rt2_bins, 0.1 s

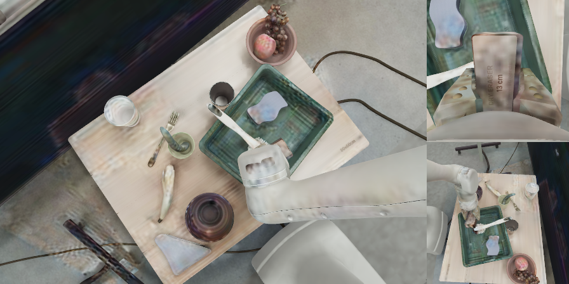R 464 -86 154, 0 -28 -96, -99 11 -3, 52. Camera 535 35 888, 8 -5 -100, -63 -78 -1

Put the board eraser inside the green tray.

0 128 124 127 131 128 122 234
